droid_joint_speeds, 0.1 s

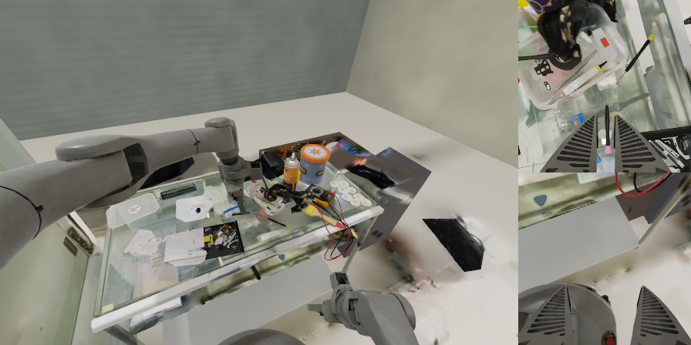R joints -75 0 0 -113 0 -69 0, 331 -226 -191, 33 0 -95, 0 -100 0, 119. L joints -20 21 84 -63 -7 47 -66, 598 82 33, 2 -14 -99, -99 -14 0, 28. Base. Camera 52 24 655, 78 0 -63, 0 -100 1

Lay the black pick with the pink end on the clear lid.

[0.00, 0.00, 0.00, 0.00, 0.00, 0.00, 0.00, 0.01, 0.05, 0.04, -0.05, -0.09, -0.02, 0.14, 0.09, 0.76, 0.000, 0.000, 0.00]
